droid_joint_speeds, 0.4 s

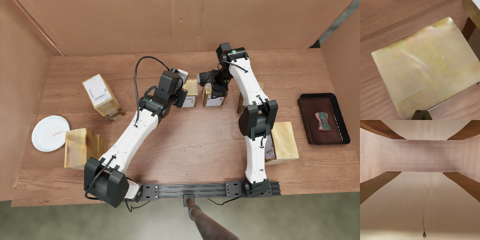R joints 11 138 132 -85 -17 -81, 453 -116 108, -3 26 -97, 100 3 -3, 78. L joints -28 92 76 -31 -1 0, 400 43 214, 61 -32 -72, -46 -89 0, 0. Camera 34 43 908, 32 0 -95, -3 -100 -1

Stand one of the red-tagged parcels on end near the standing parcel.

[0.00, -0.02, -0.07, 0.06, 0.00, 0.02, 0.29, 0.00, 0.00, 0.00, 0.00, 0.00, 0.00, 1.00]
